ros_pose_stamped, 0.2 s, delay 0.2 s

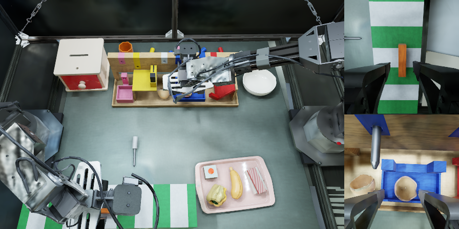R 157 -30 47, 35 4 -94, 3 -100 -3, 56. L -226 172 186, 0 -17 -99, -100 0 0, 34. Camera -289 26 770, 44 -1 -90, -2 -100 1
right_pose: {position: {x: 0.1571, y: -0.0298, z: 0.0467}, orientation: {x: -0.984, y: -0.013, z: -0.178, w: 0.018}}
right_gripper: {position: 0.0555}
left_pose: {position: {x: -0.2258, y: 0.1724, z: 0.1858}, orientation: {x: 0.705, y: -0.704, z: 0.059, w: 0.062}}
left_gripper: {position: 0.0343}

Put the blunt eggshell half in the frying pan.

right_pose: {position: {x: 0.1628, y: -0.0360, z: 0.0316}, orientation: {x: -0.984, y: -0.007, z: -0.176, w: 0.007}}
right_gripper: {position: 0.0553}
left_pose: {position: {x: -0.2258, y: 0.1724, z: 0.1857}, orientation: {x: 0.705, y: -0.704, z: 0.060, w: 0.062}}
